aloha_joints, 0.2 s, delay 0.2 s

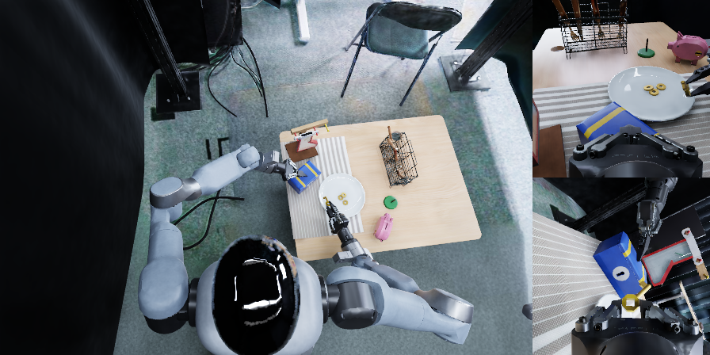R joints -82 30 -16 90 -23 6 47, 341 -293 71, 92 31 -25, 35 -32 88, 23. L joints 4 -78 62 -55 -41 -1 40, 468 -203 80, -7 -82 -57, -100 9 0, 0. Camera 33 -9 1393, 31 -2 -95, -2 -100 1
[0.068, -1.353, 1.078, -0.957, -0.720, -0.011, 0.699, 0.00, -1.427, 0.532, -0.279, 1.567, -0.405, 0.101, 0.823, 0.23]

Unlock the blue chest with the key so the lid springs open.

[0.070, -1.353, 1.081, -0.955, -0.719, -0.005, 0.697, 0.00, -1.328, 0.548, -0.348, 1.807, -0.613, -0.605, 0.461, 0.00]
